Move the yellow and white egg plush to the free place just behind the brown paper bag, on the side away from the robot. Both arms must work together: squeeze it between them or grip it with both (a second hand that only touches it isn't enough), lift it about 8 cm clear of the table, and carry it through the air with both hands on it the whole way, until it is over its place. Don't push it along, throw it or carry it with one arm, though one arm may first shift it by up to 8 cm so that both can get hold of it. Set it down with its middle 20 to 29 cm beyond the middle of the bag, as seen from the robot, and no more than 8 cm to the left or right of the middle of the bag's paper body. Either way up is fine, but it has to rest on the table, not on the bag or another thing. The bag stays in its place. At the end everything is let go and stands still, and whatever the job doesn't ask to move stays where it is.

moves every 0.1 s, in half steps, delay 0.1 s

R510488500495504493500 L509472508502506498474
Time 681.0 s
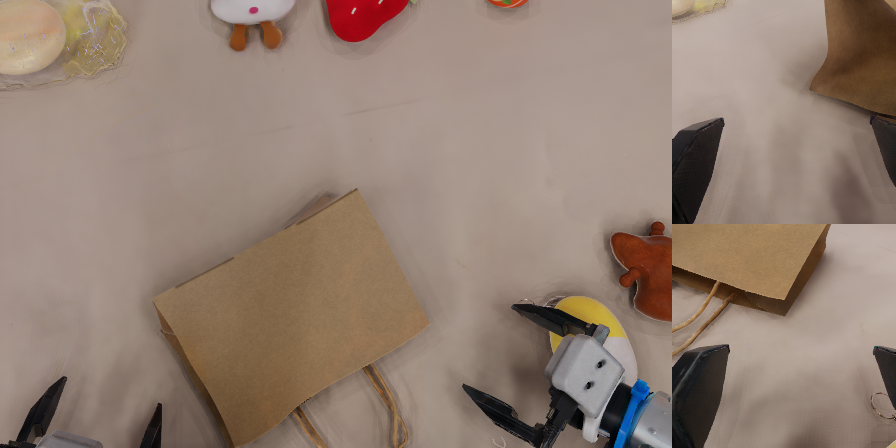C570 R536691291423527557558495581082e577673222 L450693283524531592595512471082e453676195

R518476499492508489500 L520444515507514497474
R526464500488512484500 L527422523509518495484
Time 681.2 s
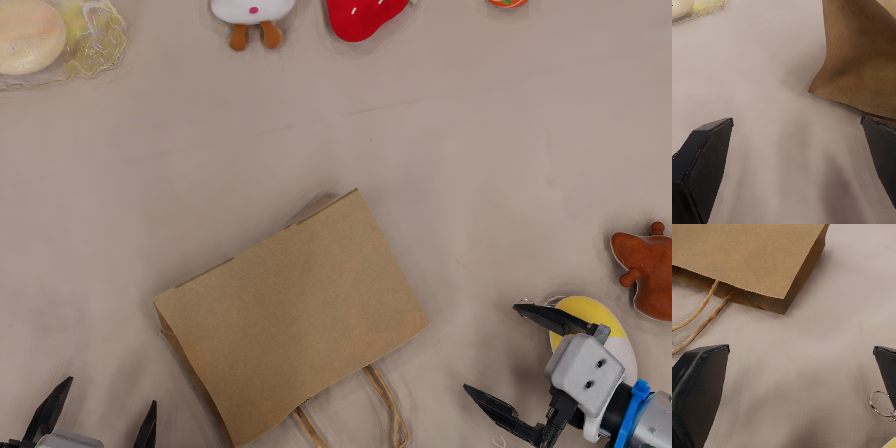C570 R536691290424530558559495581082e578673222 L451691284526531592594512469065e452676196

R520474501491510490500 L518444515505514495500
R522476500490512488500 L522448514503514494500
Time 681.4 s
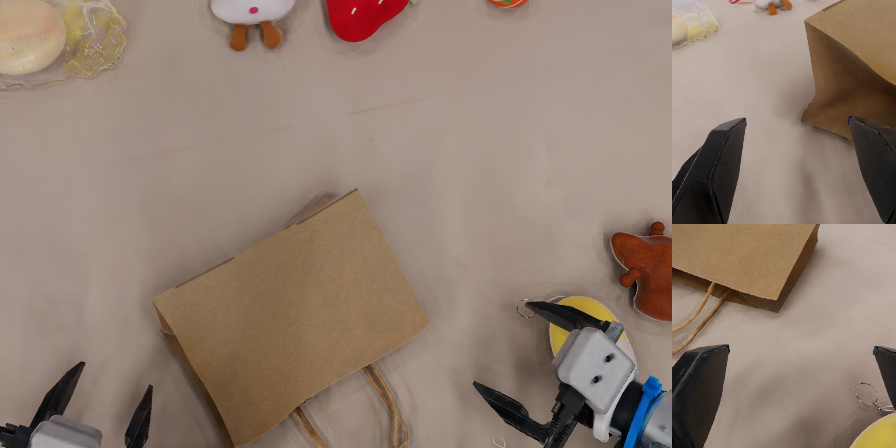C570 R538688290427535559561494579082e580671223 L453684286532528591592513464056e450675198

R526472500490514486500 L528442517503516494500
R532466501487516480500 L535428524507520495500
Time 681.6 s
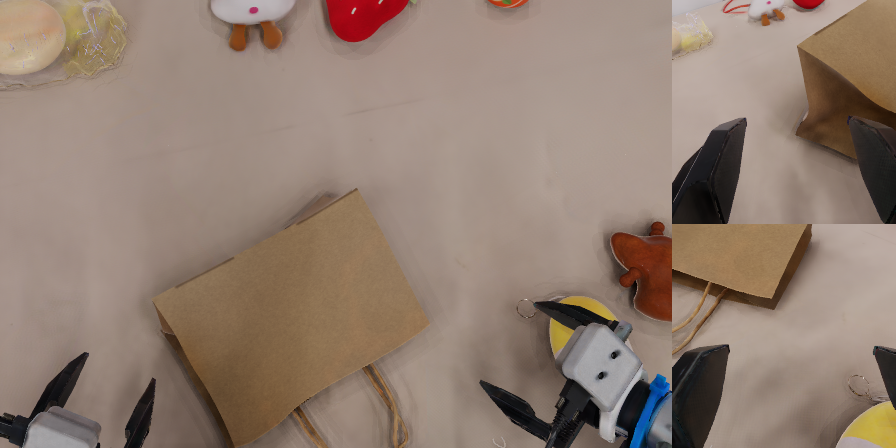C570 R540686290430539560563495577082e581669223 L455680287535527590591512461056e448675200

R536474500484518477500 L546438526502524498500
R543486499478522472500 L556450528500526500500
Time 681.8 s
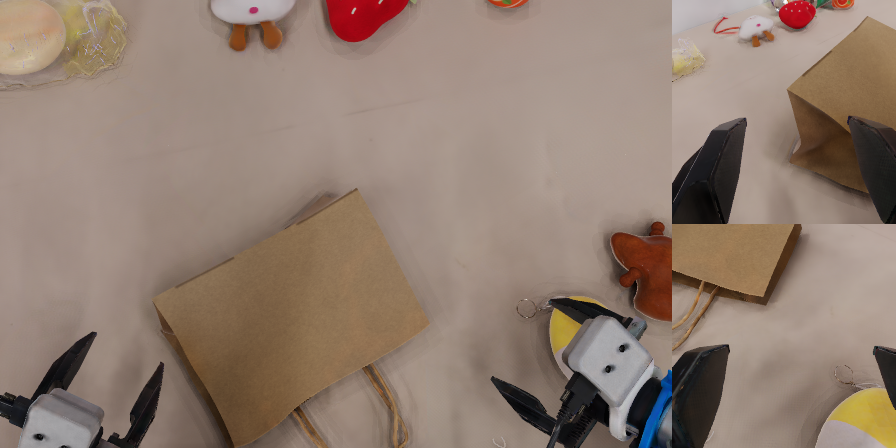C570 R543683290435545561566493575082e583667225 L458673290541524588589512455056e445674205

R545496497477526470500 L566468527498528502500
R547502498475528467500 L570480528493528503500
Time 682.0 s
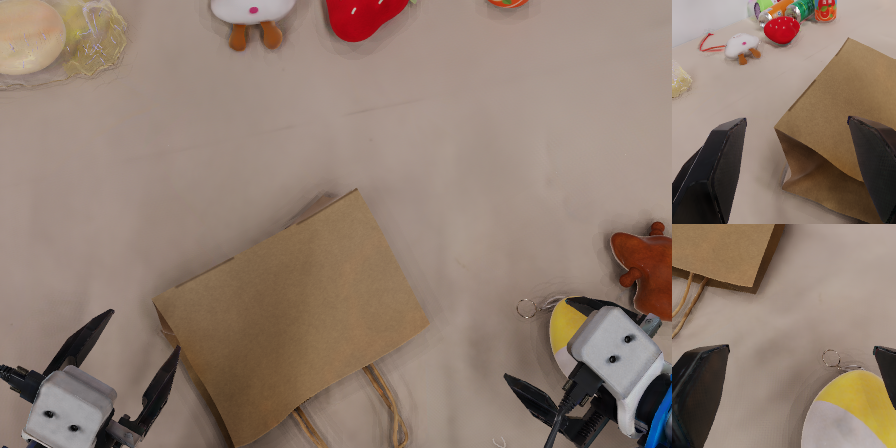C570 R546681290443554562569492572082e585664229 L463668292548523585585514448056e444672210

R545508495475528467500 L574488528493528505500
R547512496473528465500 L576494529491526507500
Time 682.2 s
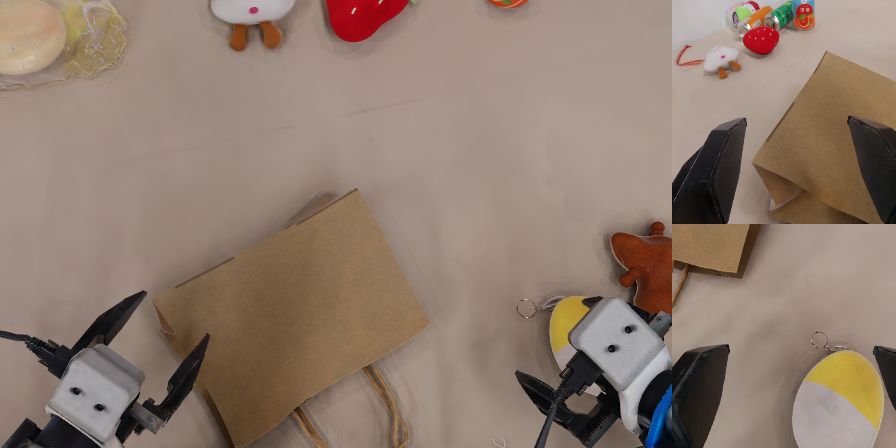C570 R549681290452562562573489567082e585662233 L470666295555524580579514441056e443671216

R542518493473526467500 L573500524489522508500
R535520487472520473500 L565502521489518508500
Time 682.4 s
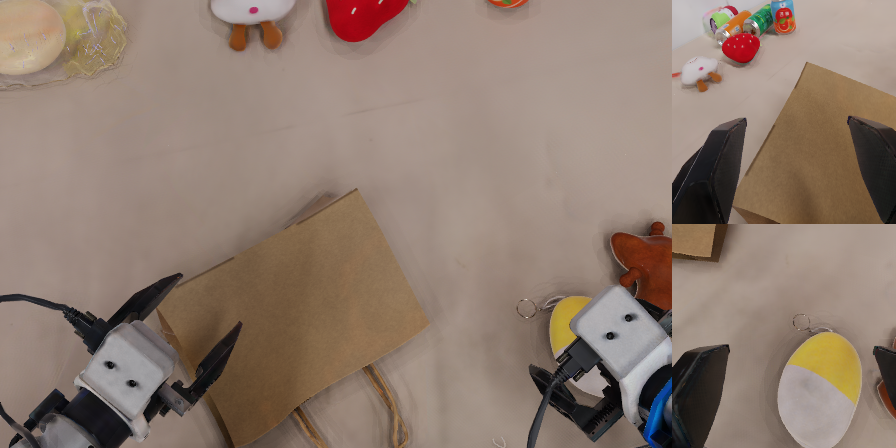C570 R552680290465570562577484561082e585659238 L477665297561527575574515434056e443670222

R520520487477516482500 L554504517490514509500
R511512492485510491500 L531504511493508505500
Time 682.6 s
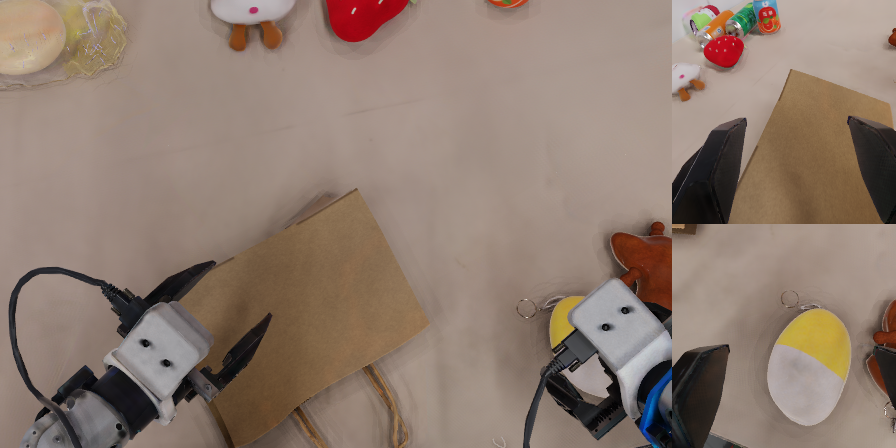C570 R555681289474577559579482558082e586654240 L483665299564530570570515430056e443668227

R509510493489510492500 L523504510495504505500
R514506498491510490500e510458502 L521500509495504505500
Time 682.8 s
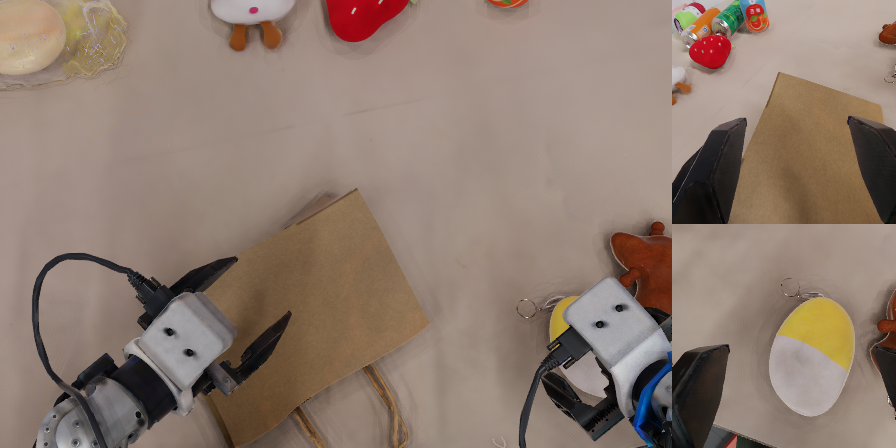C570 R555683288478580556580482557082e586652242 L486665299566533568567515427056e444667230

R512504500491510490500e512448502 L524496512497504506500
R512504502493510493500 L520496511497504504500
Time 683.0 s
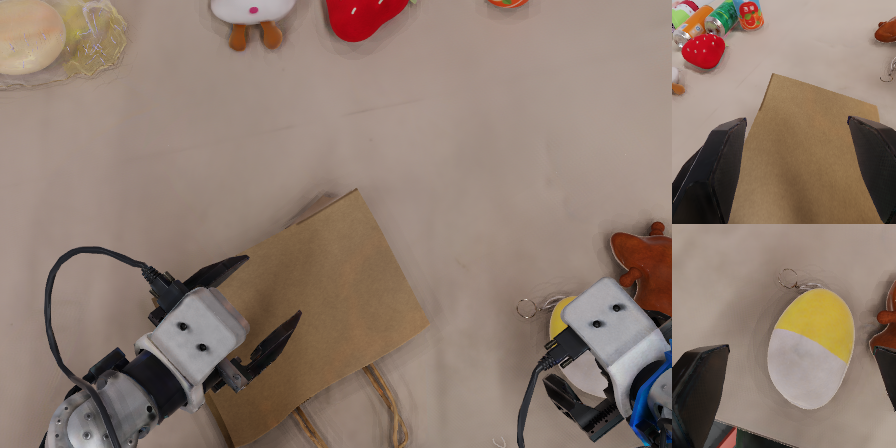C570 R557683288482582555580480556082e587649242 L488666300567535566565515426056e445667232

R504506501494508497500 L517498509497502504500
R510502502495508495500 L513496510497502504500
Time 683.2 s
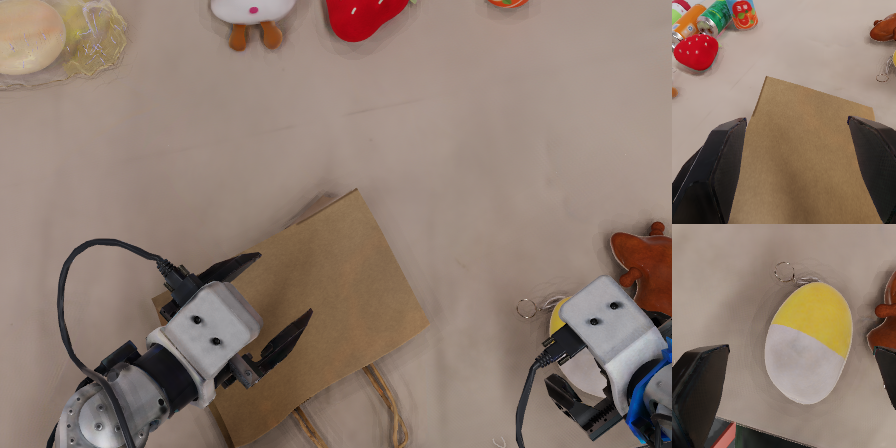C570 R557684288485583553581480555082e588646242 L490666300568536564564515425056e445666233

R510500504497508495500e502466502 L513494510
R511500506497508495500e502462502 L513494510499502504500
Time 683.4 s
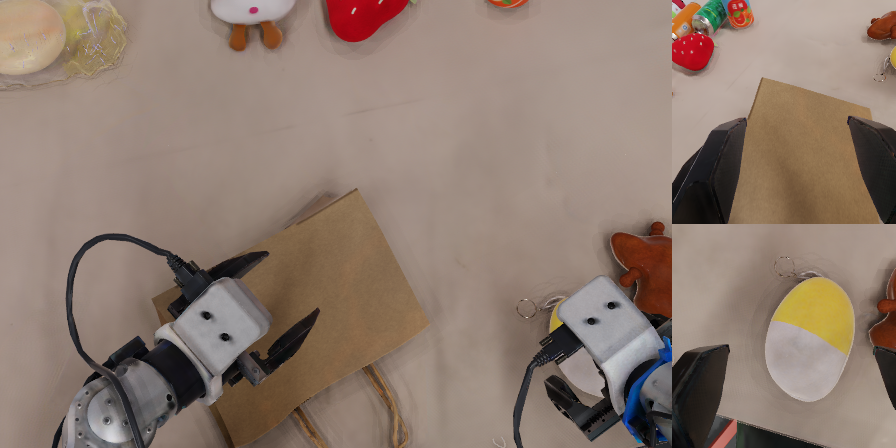C570 R557684287487584552581479554082e588644242 L492666301568538563563514424056e446666235

R510500504497506495500 L511494510
L503494509
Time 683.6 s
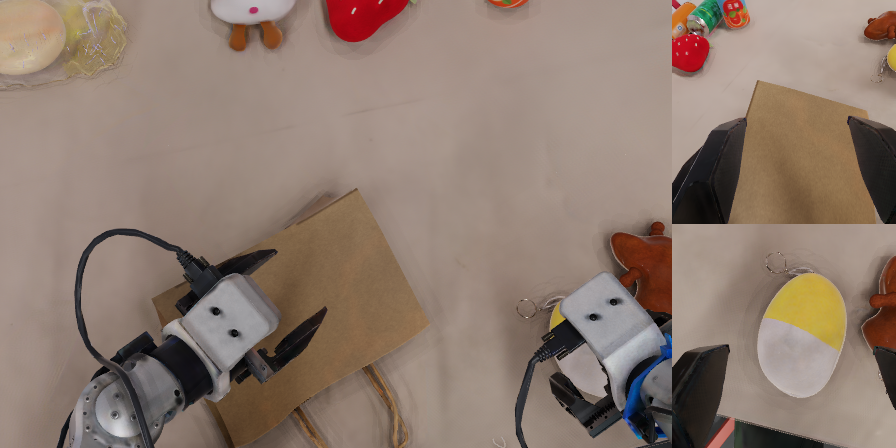C570 R558684288489585552582478553082e588641243 L493666301568539562562514423056e446665236

R508498503 L499494508
R509496506 L497492508
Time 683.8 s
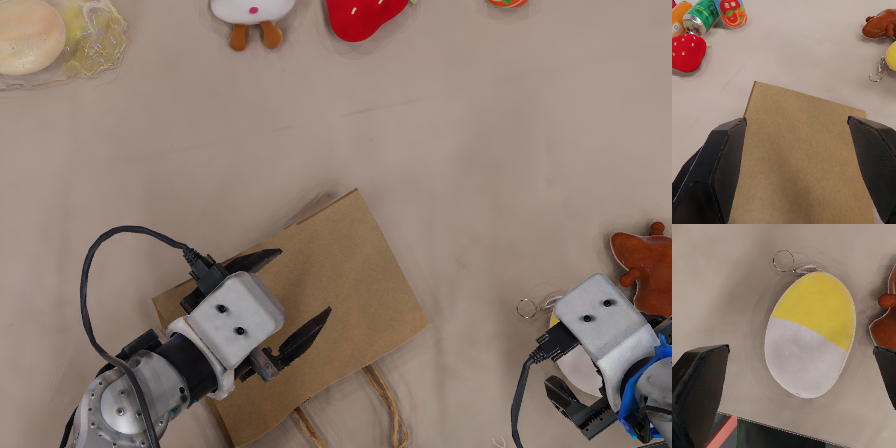C570 R557685287489586550581479554082e588640243 L494666301569539561561514422056e446665236

R509494508 L497492508
R505494507 L497492508
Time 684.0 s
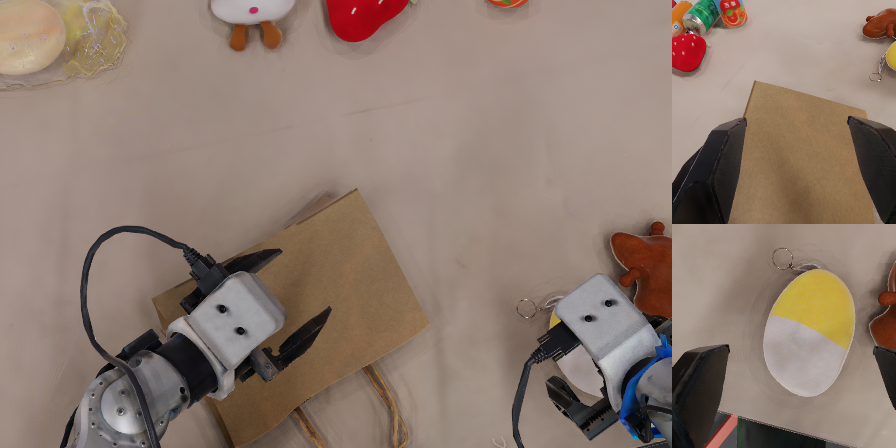C570 R558685287489586550582479554082e588640243 L494666301568539561561514422056e446665237

R503494507 L495490507
R501496504 L495492507
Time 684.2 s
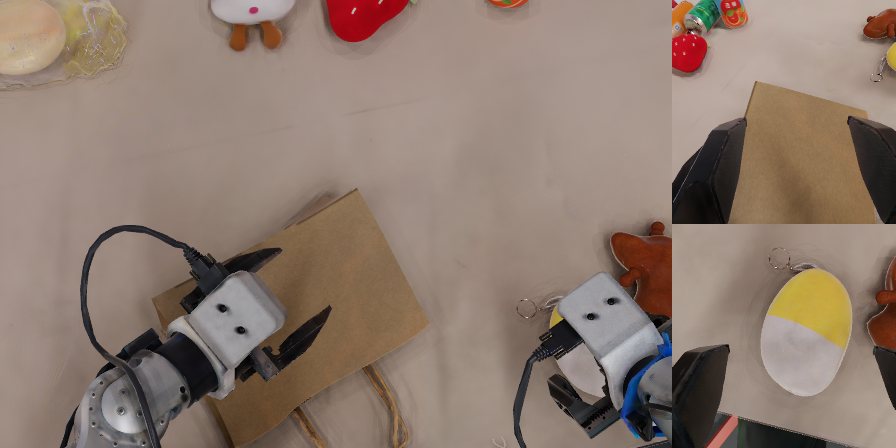C570 R558684287490586550582479553082e588640243 L494666301568539562562515423056e447665237

L497494504
L497496504
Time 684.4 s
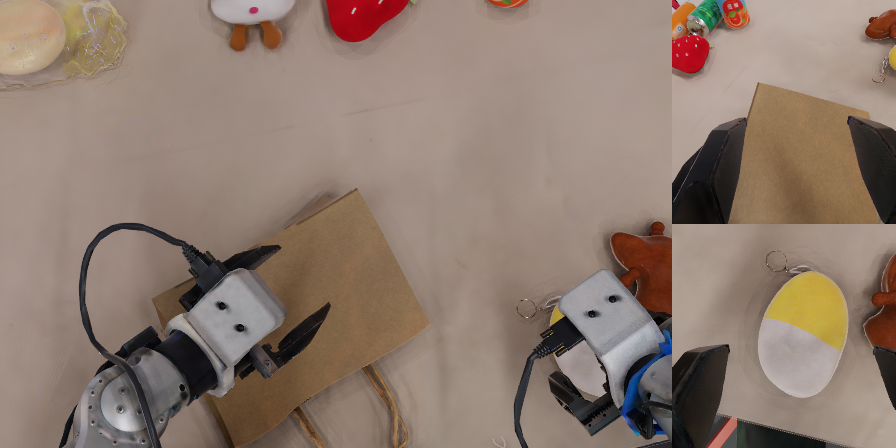C570 R558684288490586551582478552082e588640243 L494666302568539562562515423056e447665237

hold
hold
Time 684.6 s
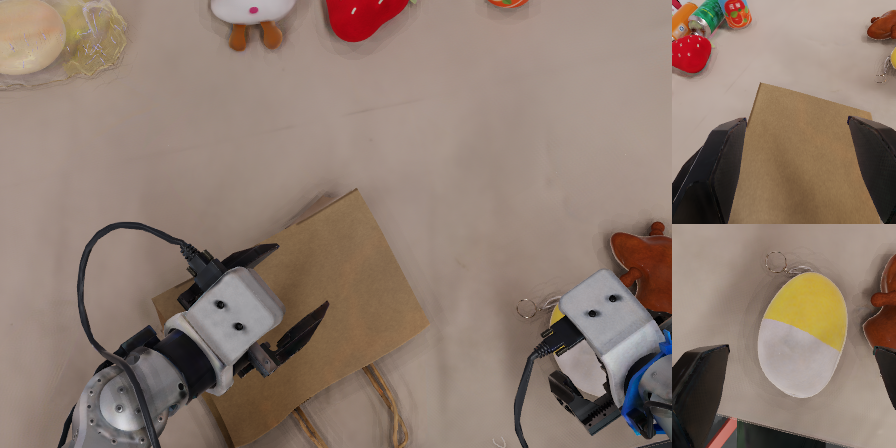C570 R558684288490585551582478552082e588640243 L493665302568539563562515423056e447665237

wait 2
R503516505485506493500
R506534511472510487500
R510558504456514483500
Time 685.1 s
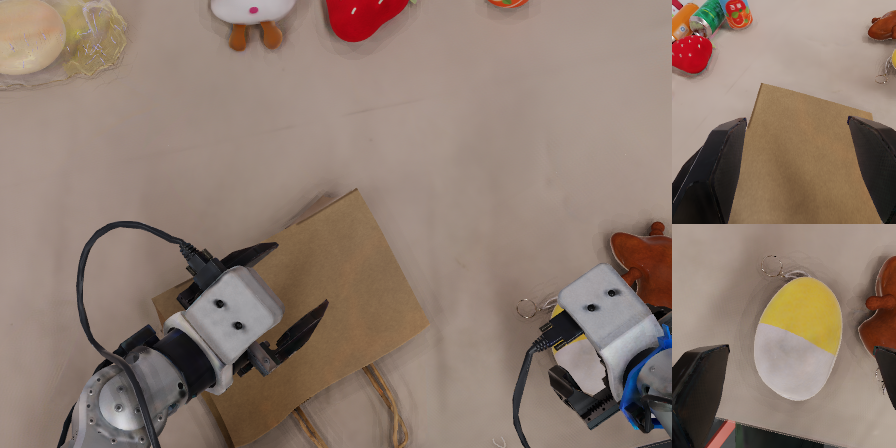C570 R558683290492586550583478552082e587640246 L493665302567539563562515423056e447665237

R518576489447516477500e455484564
R519572485449518477500e452490559
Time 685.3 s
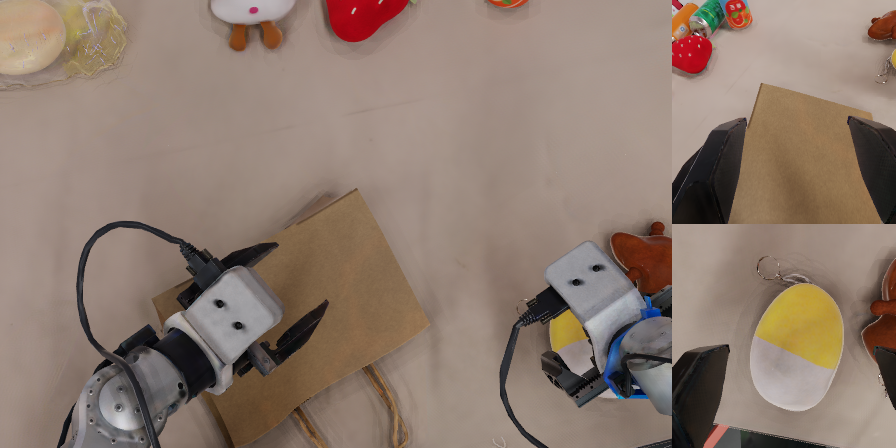C570 R558687292497591541583480552082e583639252 L493665302568539563562515423056e447665237

R521568483453518476500
R519558481462514482500
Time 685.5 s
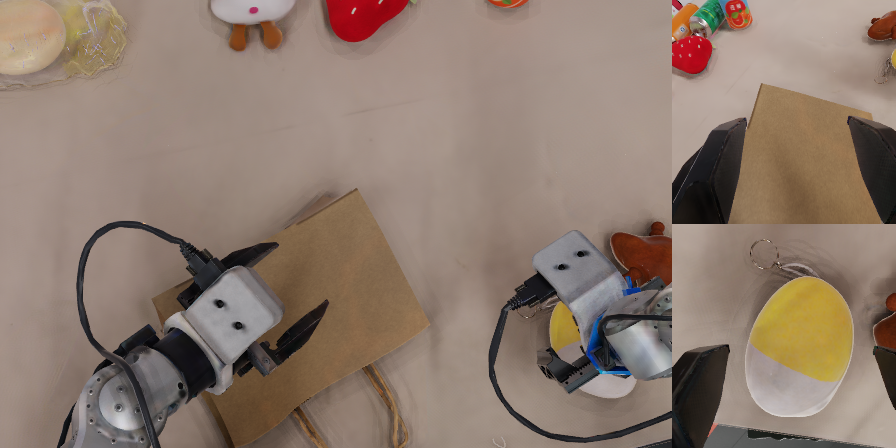C570 R558692292504596528584482551082e578638257 L493665302568539563562515423056e447665237

R514538488474510486500
R511518496487506490500
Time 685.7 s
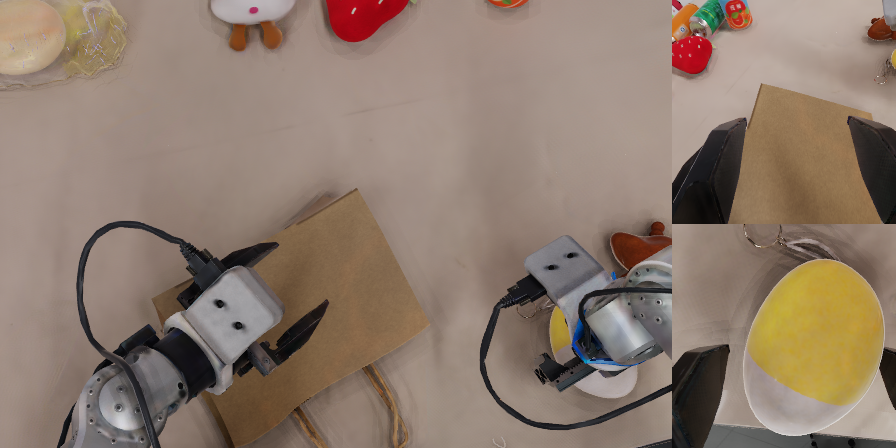C570 R559696290509598517586483549082e575640260 L493665302568539563562515423056e447665237

R504508501493502493500
R502500502498500498460
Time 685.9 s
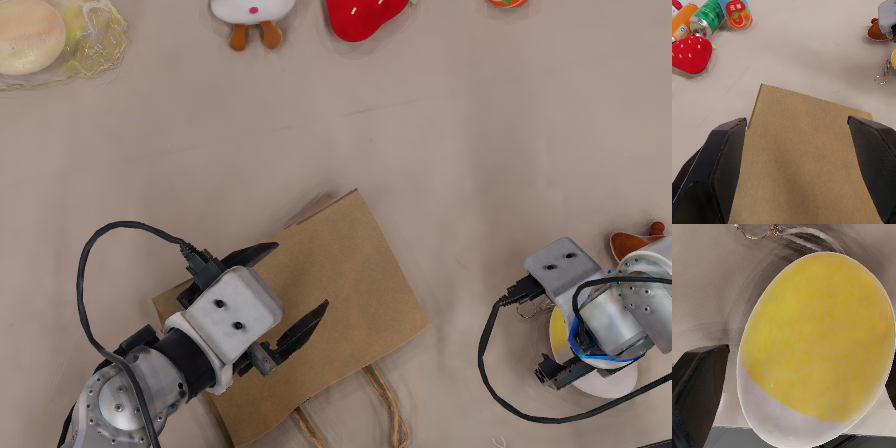C570 R560698290512598513586483548082e573640261 L493665302568539563562515423056e447665237

R498500502498498498460
R498498502500498500460
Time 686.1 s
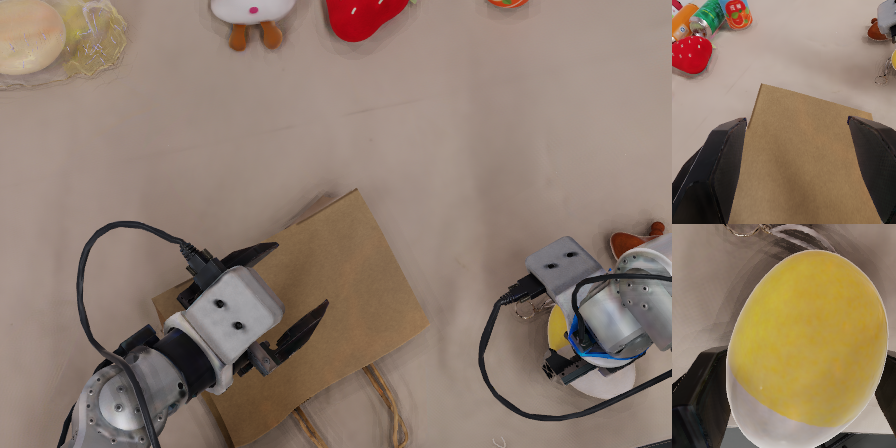C570 R561698290513598513586483547066e573640262 L493665302568539563562515423056e447665237

R498498500500498498462
R498498500500498500462
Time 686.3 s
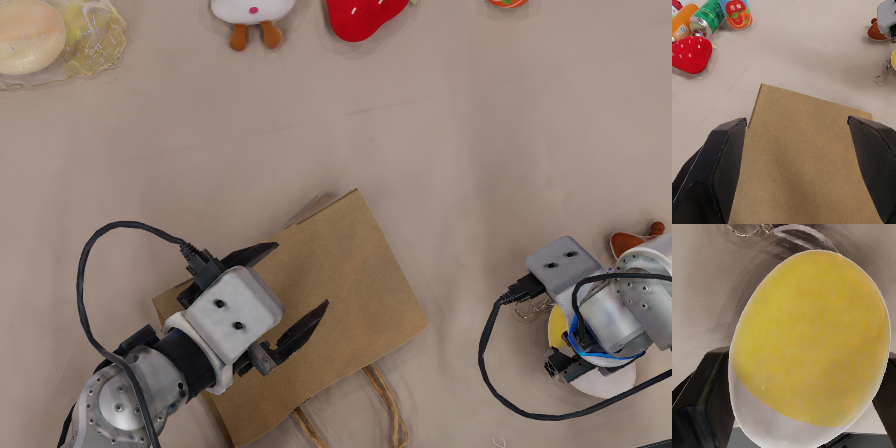C570 R561698290513598513586483547064e573640262 L493665302568539563562515423056e447665237

R498498500500498500462
R496480501505484497490
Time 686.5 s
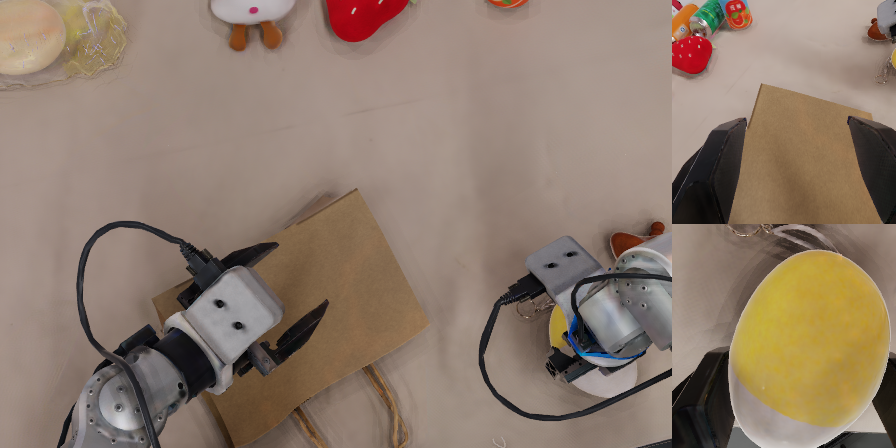C570 R561698290513598513586482548064e573640262 L493665302568539563562515423056e447665237

R497460504511472492490
R497460506516462488490e514462490
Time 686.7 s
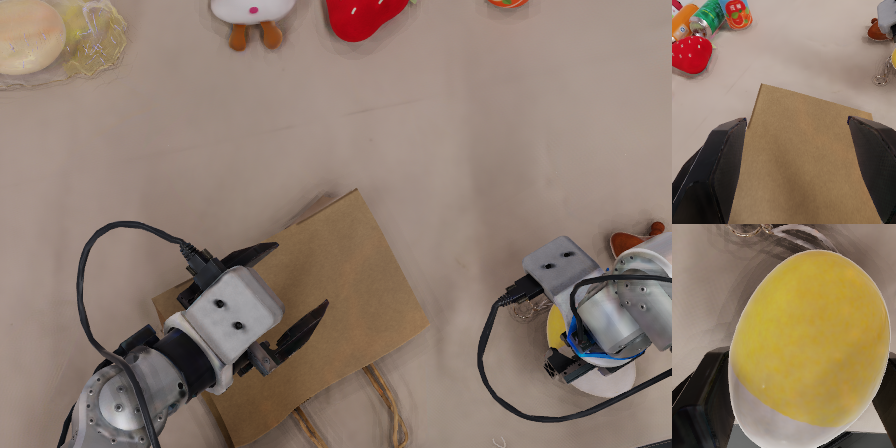C570 R560696290513598515584481551064e573639262 L493665302568539563562515423056e447665237

R497472508518460489490e514466488
R497490506516460486490
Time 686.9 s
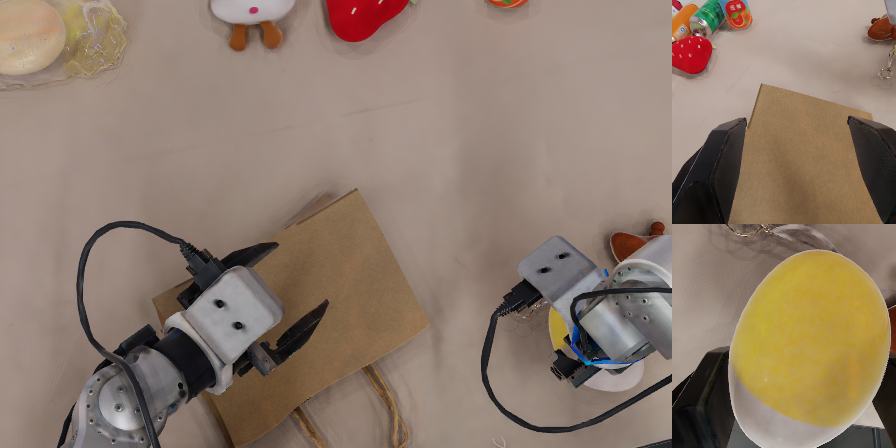C570 R560692291514597521577476559064e574636261 L493665302568539563562515423056e447665237

R498500502514460486490
R497494508518460487490
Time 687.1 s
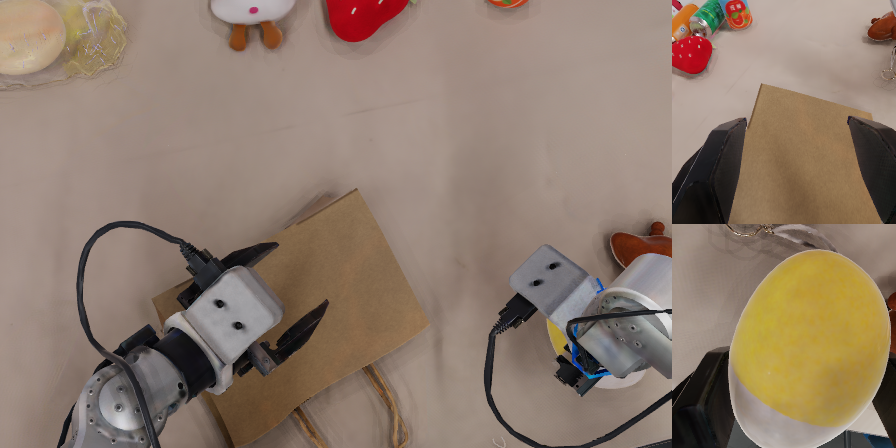C570 R560691291515595527568470567064e575634260 L493665302568539563562515423056e447665237

R498494510518460487490
R494492511520460489490e510482487
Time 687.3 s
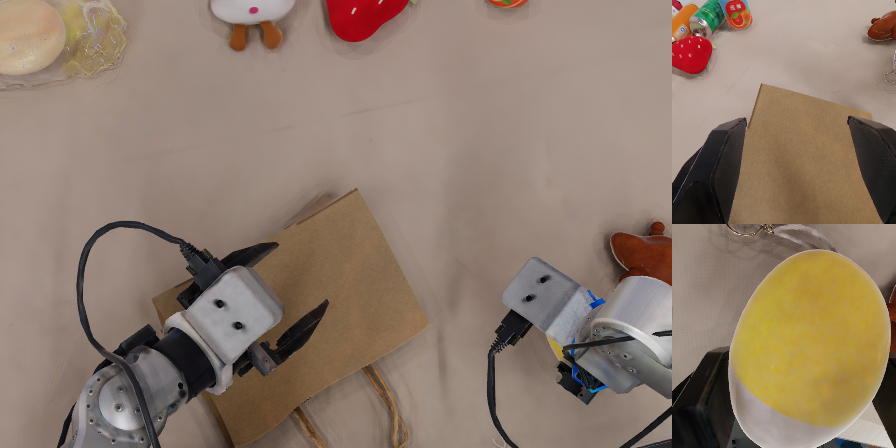C570 R560691292515593533558465573064e576634259 L493665302568539563562515423056e447665237

R494494513520460489490e510478487
R494498509518458489490
